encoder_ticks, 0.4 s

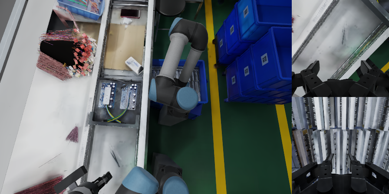R joints -279 -2 124 -203 -93 -18, 82 -506 292, -2 17 -98, -99 -17 -1, 29. L joints -205 -118 116 -89 -90 18, 327 217 1013, 1 0 -100, -68 -73 -1, 85. Camera 175 10 1648, 5 -26 -97, -98 -19 0
-1123,2031,3459,-258,990,1846,29,-284,710,3366,1037,1028,2253,85

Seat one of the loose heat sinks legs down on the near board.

-1122,2043,3446,-257,990,1846,30,-284,710,3366,1037,1028,2253,85
